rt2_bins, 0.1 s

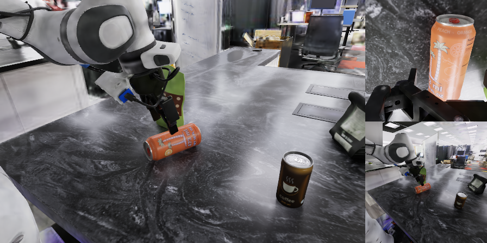R 396 36 93, 23 -8 -97, 27 96 -2, 87. Camera 18 -372 390, 66 60 -46, 66 -75 -4

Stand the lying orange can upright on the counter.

0 128 128 128 128 128 128 0
